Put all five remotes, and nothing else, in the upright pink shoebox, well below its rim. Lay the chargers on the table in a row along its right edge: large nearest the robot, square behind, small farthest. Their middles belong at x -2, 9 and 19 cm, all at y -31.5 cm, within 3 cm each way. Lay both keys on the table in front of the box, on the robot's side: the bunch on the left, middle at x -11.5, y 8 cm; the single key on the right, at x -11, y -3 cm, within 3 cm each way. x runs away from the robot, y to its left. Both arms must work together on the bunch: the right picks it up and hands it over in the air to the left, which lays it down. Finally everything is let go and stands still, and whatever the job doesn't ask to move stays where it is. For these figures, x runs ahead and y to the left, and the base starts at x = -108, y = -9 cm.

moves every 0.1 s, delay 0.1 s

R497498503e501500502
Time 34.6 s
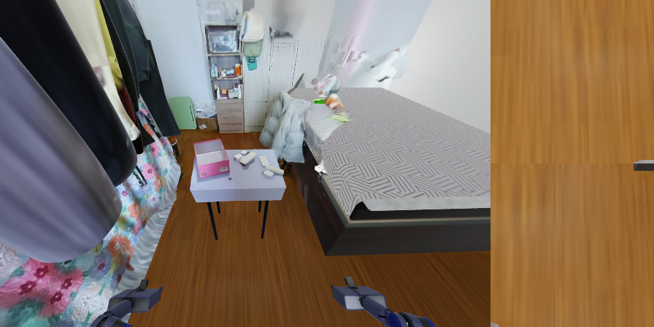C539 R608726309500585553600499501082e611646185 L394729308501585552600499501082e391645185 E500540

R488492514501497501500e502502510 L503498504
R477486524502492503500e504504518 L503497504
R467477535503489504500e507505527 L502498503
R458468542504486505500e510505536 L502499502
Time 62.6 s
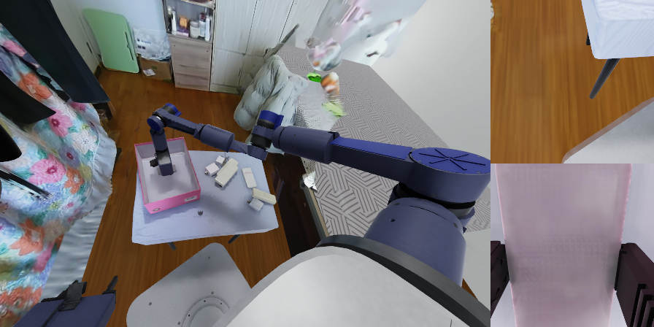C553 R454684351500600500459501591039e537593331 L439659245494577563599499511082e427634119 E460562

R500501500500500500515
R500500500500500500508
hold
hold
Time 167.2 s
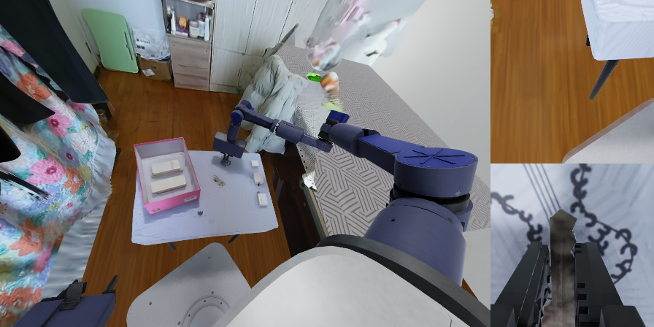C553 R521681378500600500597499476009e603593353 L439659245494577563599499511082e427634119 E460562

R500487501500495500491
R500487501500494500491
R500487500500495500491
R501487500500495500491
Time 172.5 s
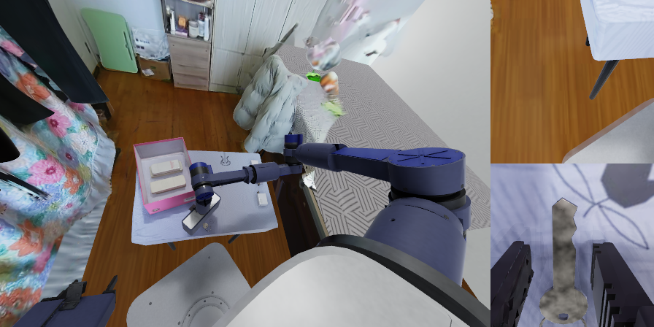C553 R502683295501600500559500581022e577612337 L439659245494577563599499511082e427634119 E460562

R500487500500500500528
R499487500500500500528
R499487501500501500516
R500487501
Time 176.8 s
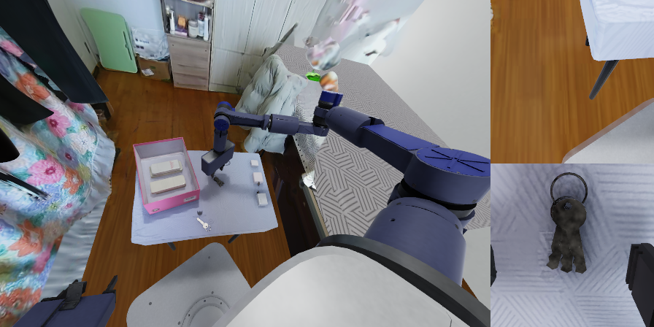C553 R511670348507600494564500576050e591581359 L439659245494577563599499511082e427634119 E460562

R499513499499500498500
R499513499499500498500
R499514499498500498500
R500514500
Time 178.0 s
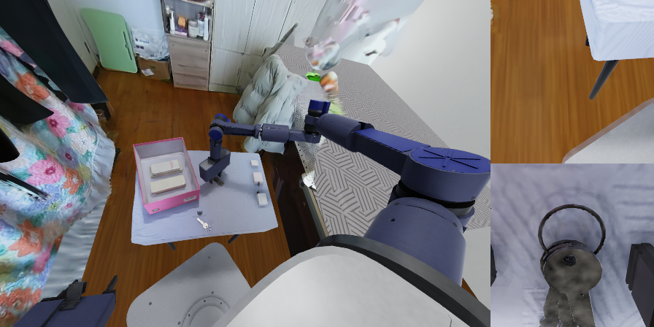C553 R511685347510599491565500576050e587588356 L439659245494577563599499511082e427634119 E460562

R500501500499500499467
R500501500499500499467
R500500499500500500479
R500500500500500500488
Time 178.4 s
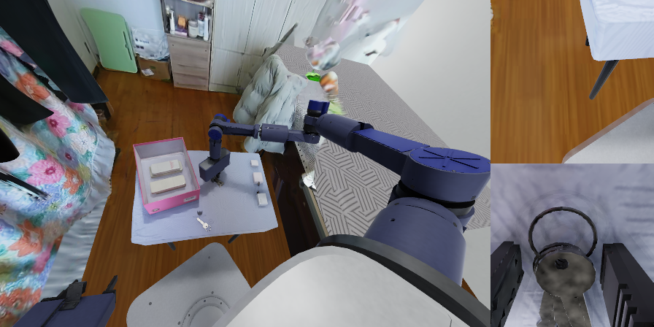C553 R511685347511599490564500576029e586588356 L439659245494577563599499511082e427634119 E460562

R500500500500500500488
R500500500500500500488
R500496500
R500493500
R500489500
R499487500
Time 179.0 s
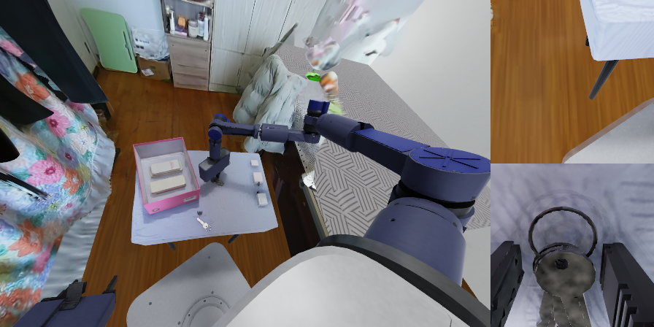C553 R511684347511599491564500577029e586588356 L439659245494577563599499511082e427634119 E460562

R500486501500501500490
R500486501500503500490
R500486500500505500490
R500486500500505500490
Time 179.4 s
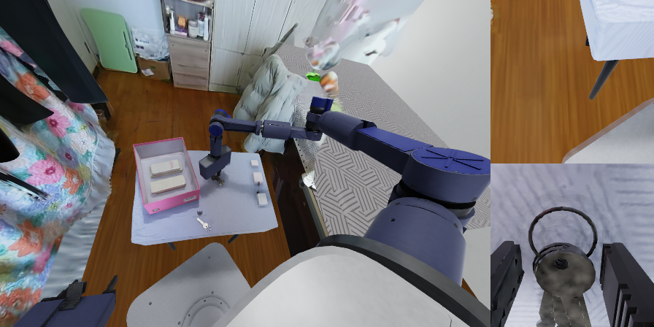C553 R511678347511599490566500575029e587585357 L439659245494577563599499511082e427634119 E460562

R500486501500506500490
R499486501500506500490
R499487500500506500490
R500487500500506500490
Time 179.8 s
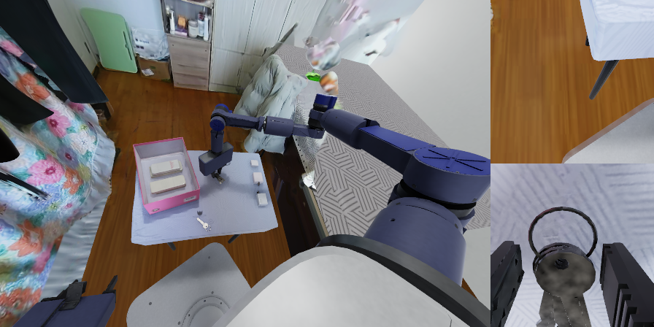C553 R511673347510599489573500569029e589583358 L439659245494577563599499511082e427634119 E460562

R500486501500506500490
R500486501500506500490
R500486500500506500490
R500486500500506500490
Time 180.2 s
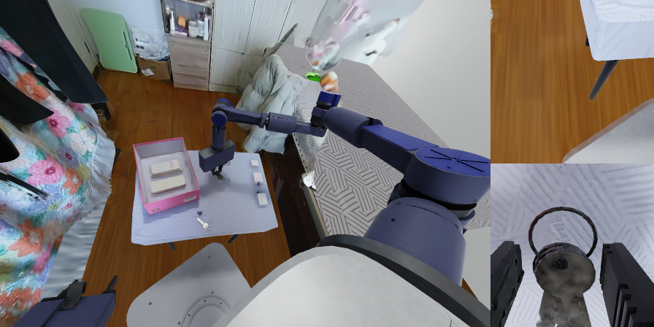C553 R511667347509599488579500562029e590581359 L439659245494577563599499511082e427634119 E460562

R499486500500506500490
R499486500500506500490
R500486501500506500490
R500486501500506500490
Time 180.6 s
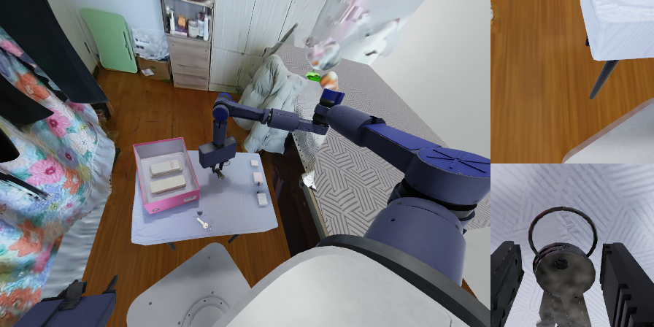C553 R511661347508599488584500554029e591579360 L439659245494577563599499511082e427634119 E460562

R500486500500506500490
R500486500500506500490
R500486501500506500490
R500486500500506500490
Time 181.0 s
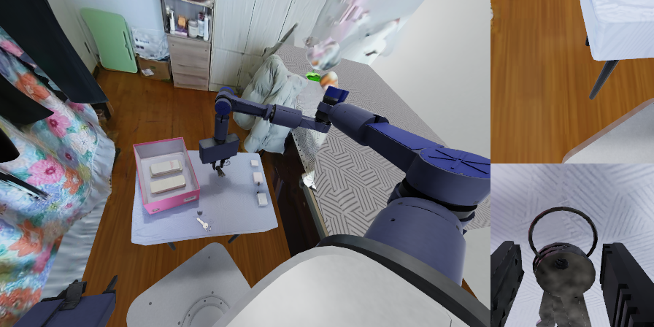C553 R511656347507599487589500546029e592577361 L439659245494577563599499511082e427634119 E460562

R500492500500503500490
R500498500
R499499500
R500499501
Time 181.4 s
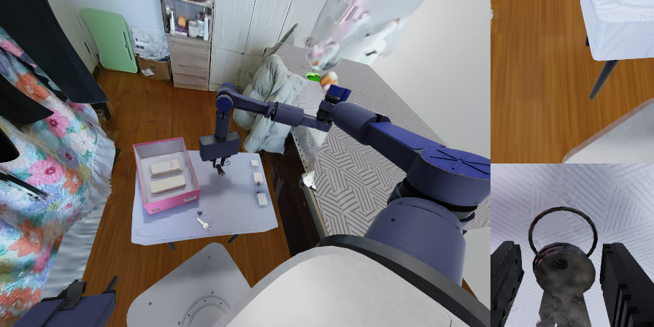C553 R511653347507599487590500543029e592576361 L439659245494577563599499511082e427634119 E460562

R499500498501501500490e500502500
R497502490501503500490e497507498
R495504480500505499490e493515495
R493506471500507498490e489522491
R490505464500509499490e486528488
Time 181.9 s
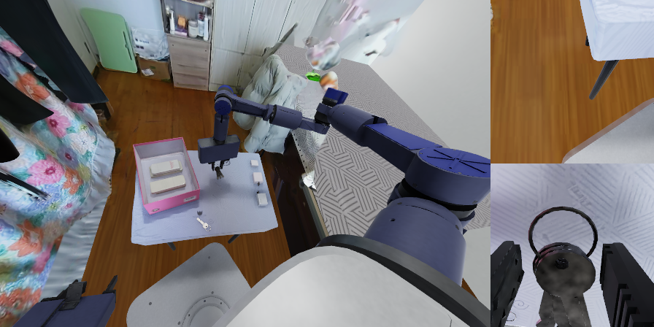C553 R510653342507599487593498536029e591580360 L439659245494577563599499511082e427634119 E460562

R489504459501511499490e486532485
R489503457501514500490e485535481
R489501457500516501490e486537478
R490499458500517501490e487538475
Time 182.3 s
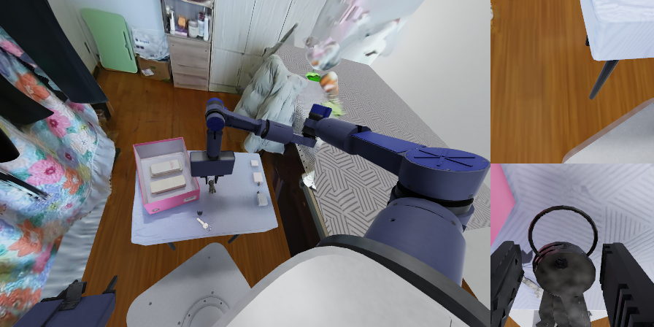C553 R505655325505599488598497517029e585593353 L439659245494577563599499511082e427634119 E460562

R491497460500519501490e487536473
R492496464500520501490e489534472
R494495469499519501490e491531472
R495495474499517502490e493526474
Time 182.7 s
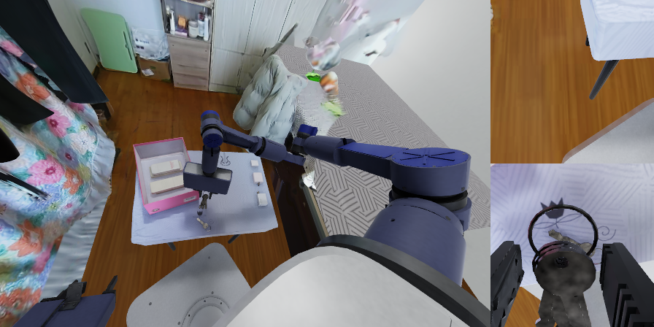C553 R502653309501599487599498488029e581608342 L439659245494577563599499511082e427634119 E460562

R496495480499515501490e495521478
R498496486499512501490e496515483
R499498492499507501490e499509490
R500499497e499503496
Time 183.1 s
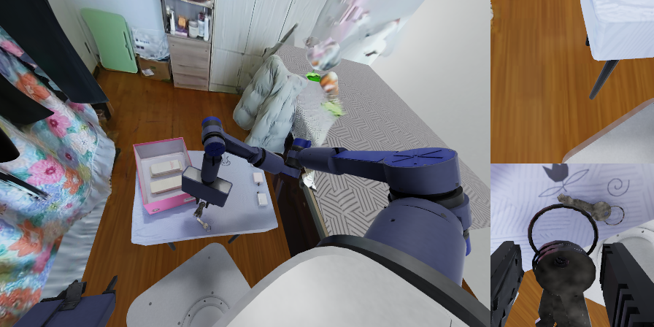C553 R501652302496599487595499468029e579616334 L439659245494577563599499511082e427634119 E460562

hold
hold
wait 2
L507499507500502499500e500503508
L528498527501506497500e501509531
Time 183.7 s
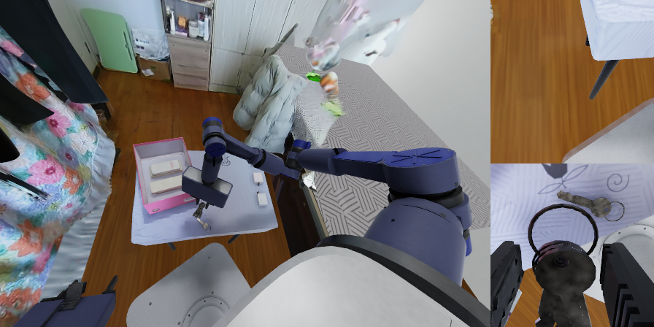C553 R501652302496599486594499467029e579617333 L439658245494577563599499510082e427635122 E460562

L555492550503511496500e501514560
L574483565504515496500e502513583
L586475569504519498500e502505598
L587469563503520501500e503495601
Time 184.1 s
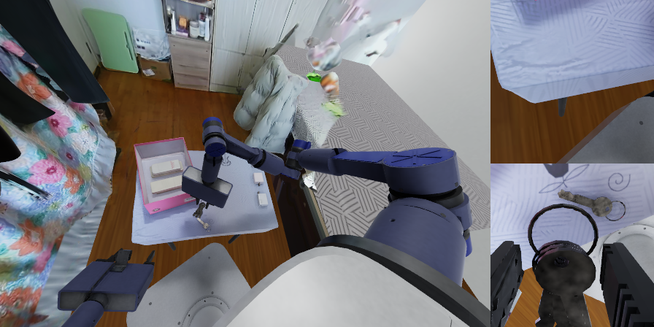C553 R501652302496599486594499467029e579617333 L464655266510575565600494492082e428639146 E460562

L578469550503518504500e504486591
L561474535503515505500e504483571
L536484520502510504500e502487543
L514493508501504502500e501494517
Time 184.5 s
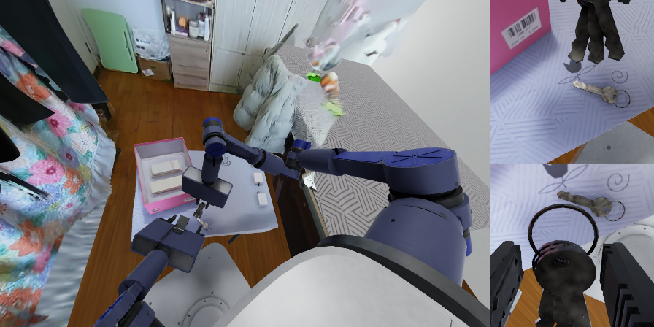C553 R501652302496599486594499467029e579617333 L493644285522573564595499469082e429635178 E460562

L502499502
hold
hold
hold
L501503503500499500466
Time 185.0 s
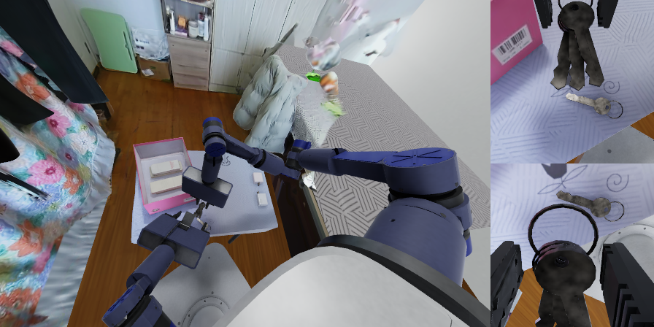C553 R501652302496599486594499467029e579617333 L495643286523573564594500467082e429634182 E460562

L503506506500499500466
L502505504500499500478
L502504504500499500493
L502505505
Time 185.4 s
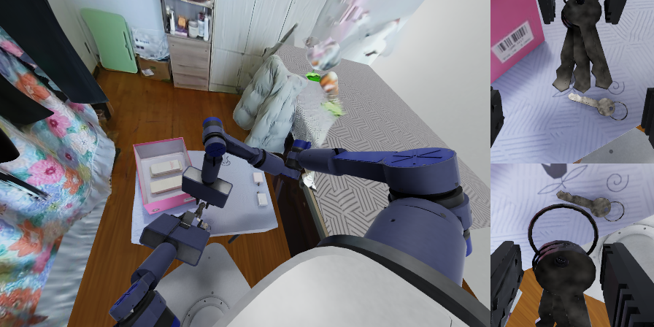C553 R501652302496599486594499467029e579617333 L495646288521574564595501468051e430634183 E460562

L502505504
L502505504
L502504504
L502504504500499500500
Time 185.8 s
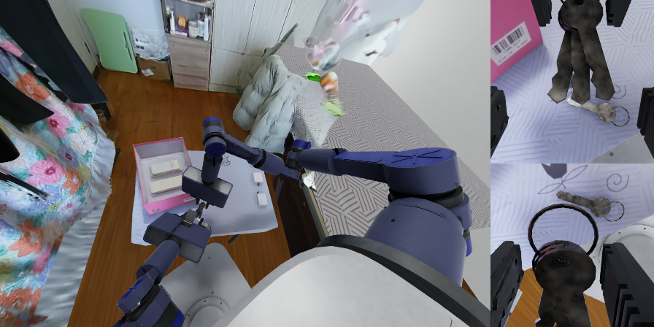C553 R501652302496599486594499467029e579617333 L496648289521574564595500468048e430633183 E460562

L501504503
L501503503
L501503503
L501503503
